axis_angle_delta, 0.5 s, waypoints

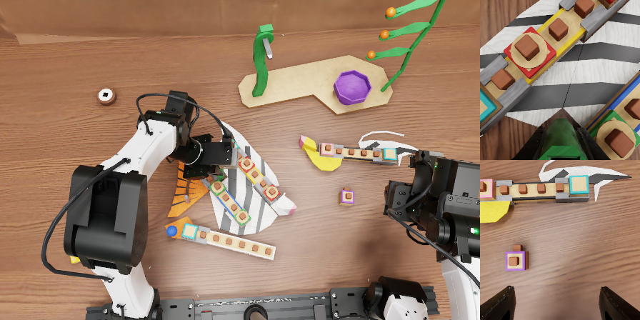R 212 -295 176, 48 -9 -87, -19 -98 0, 57. L 327 84 58, -9 -51 -85, -99 14 2, 22. Camera 44 46 888, 34 -2 -94, -6 -100 0

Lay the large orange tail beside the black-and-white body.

right position: 0.0 0.0 0.0; rotation: 0.91 -0.07 0.40 0.2; gripper: 5.7
left position: -0.2 0.3 -0.1; rotation: 0.80 0.50 0.33 1.2; gripper: 4.0
